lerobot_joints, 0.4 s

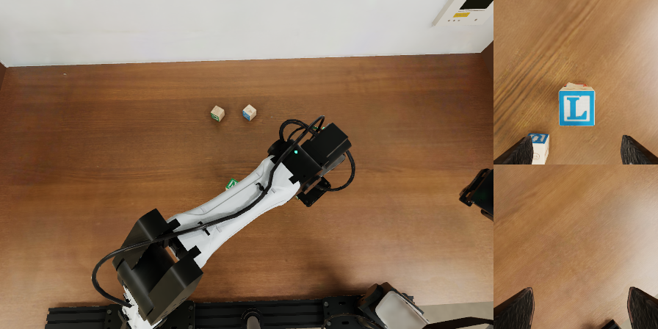R joints -44 71 78 -77 -2 -1, 193 -412 258, 26 -22 -94, -65 -76 0, 59. L joints -53 115 96 -52 -1 -1, 284 -116 134, 21 -26 -94, -78 -63 0, 60. Camera 69 30 787, 37 -2 -93, -3 -100 1
{"right_j1.pos": -43.5, "right_j2.pos": 71.0, "right_j3.pos": 78.4, "right_j4.pos": -77.3, "right_j5.pos": -2.1, "right_j6.pos": -1.5, "right_grip.pos": 59, "left_j1.pos": -52.7, "left_j2.pos": 114.7, "left_j3.pos": 95.7, "left_j4.pos": -51.8, "left_j5.pos": -0.6, "left_j6.pos": -0.9, "left_grip.pos": 59}

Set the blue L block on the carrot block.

{"right_j1.pos": -43.5, "right_j2.pos": 71.0, "right_j3.pos": 78.4, "right_j4.pos": -77.3, "right_j5.pos": -2.1, "right_j6.pos": -1.5, "right_grip.pos": 60, "left_j1.pos": -51.4, "left_j2.pos": 100.7, "left_j3.pos": 90.3, "left_j4.pos": -55.5, "left_j5.pos": -5.6, "left_j6.pos": -11.5, "left_grip.pos": 60}
